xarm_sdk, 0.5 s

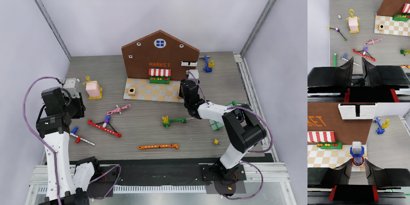R 426 -164 102, 92 -9 -38, -10 -100 -1, 40. L 240 338 236, 76 -1 -65, 0 -100 1, 25. Camera -162 7 966, 50 1 -87, -1 -100 -2
right.set_servo_cartesian([426.5, -164.0, 102.2, -179.2, -67.6, -6.5])
right.set_gripper_position(398)
left.set_servo_cartesian([240.3, 338.2, 236.0, 179.2, -49.5, 0.5])
left.set_gripper_position(251)

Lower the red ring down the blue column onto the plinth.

right.set_servo_cartesian([425.7, -163.5, 93.8, -181.3, -66.7, -4.1])
right.set_gripper_position(0)
left.set_servo_cartesian([240.2, 338.1, 236.1, 179.2, -49.6, 0.4])
left.set_gripper_position(258)
